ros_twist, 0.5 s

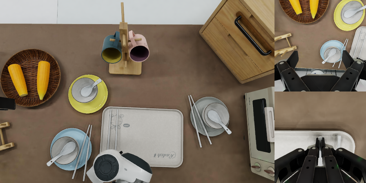R 299 92 23, -13 1 -99, 5 100 0, 6. L 512 389 367, 0 0 -100, 5 -100 0, 88. Camera 473 10 904, 15 -2 -99, -1 -100 2

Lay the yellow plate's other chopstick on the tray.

right_twist: {linear: {x: 0.000, y: 0.006, z: 0.000}, angular: {x: 0.00, y: 0.01, z: 0.00}}
right_gripper: {position: 0.021}
left_twist: {linear: {x: 0.000, y: 0.000, z: 0.000}, angular: {x: 0.00, y: 0.00, z: 0.00}}
left_gripper: {position: 0.088}
